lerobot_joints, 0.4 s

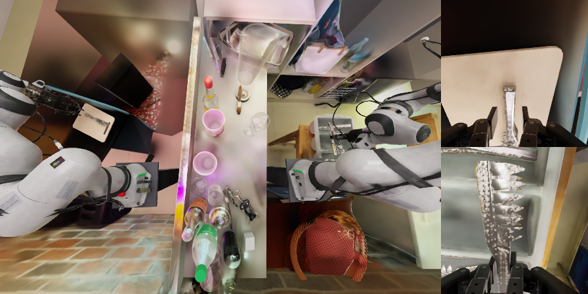R joints -29 25 -13 -150 103 167 33, 216 -748 135, 18 1 -98, -7 100 0, 21. L joints 48 79 3 -49 -9 105 -10, 435 964 62, -18 -35 -92, 89 -45 0, 35. Camera 58 22 905, 13 -3 -99, -2 -100 3
{"right_j1.pos": -29.5, "right_j2.pos": 25.1, "right_j3.pos": -13.5, "right_j4.pos": -150.3, "right_j5.pos": 102.7, "right_j6.pos": 166.5, "right_j7.pos": 32.6, "right_grip.pos": 23, "left_j1.pos": 48.3, "left_j2.pos": 78.6, "left_j3.pos": 3.3, "left_j4.pos": -49.4, "left_j5.pos": -8.6, "left_j6.pos": 104.8, "left_j7.pos": -9.9, "left_grip.pos": 39}

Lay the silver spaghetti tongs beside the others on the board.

{"right_j1.pos": -29.7, "right_j2.pos": 13.9, "right_j3.pos": -13.3, "right_j4.pos": -157.4, "right_j5.pos": 90.3, "right_j6.pos": 168.6, "right_j7.pos": 45.4, "right_grip.pos": 0, "left_j1.pos": 46.4, "left_j2.pos": 52.2, "left_j3.pos": 3.6, "left_j4.pos": -81.9, "left_j5.pos": -8.6, "left_j6.pos": 110.1, "left_j7.pos": -9.2, "left_grip.pos": 40}
